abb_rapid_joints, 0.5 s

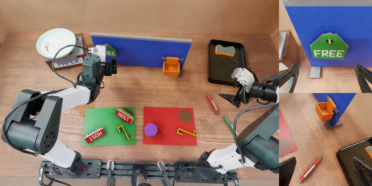R joints -41 93 71 -63 -52 -106, 303 -354 181, 56 55 -62, 81 -52 27, 94. L joints -14 96 43 31 -11 -4, 456 164 143, 92 -5 -38, -6 -100 0, 94. Camera -47 1 799, 45 0 -89, 1 -100 1
T_ROB_R: MoveAbsJ [-41.2,93.4,70.8,-63.3,-51.5,-105.5], vmax, fine, tool0;
T_ROB_R: g_MoveTo 94.4;
T_ROB_L: MoveAbsJ [-14.3,96.2,42.7,30.6,-10.6,-3.9], vmax, fine, tool0;
T_ROB_L: g_MoveTo 93.5;

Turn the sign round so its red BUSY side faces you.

T_ROB_R: g_MoveTo 94.7;
T_ROB_L: MoveAbsJ [-14.1,95.7,42.6,30.2,-9.0,-3.4], vmax, fine, tool0;
T_ROB_L: g_MoveTo 94.5;
